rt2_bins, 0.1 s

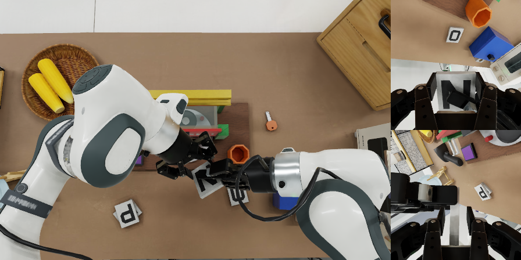R 450 -8 260, -4 86 -50, -40 -48 -78, 34. L 470 2 252, -41 -48 -78, 49 -83 25, 60. Camera 484 11 870, 13 1 -99, -1 -100 -1

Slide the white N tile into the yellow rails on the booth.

0 128 129 128 128 128 128 156 128 128 128 128 128 128 196
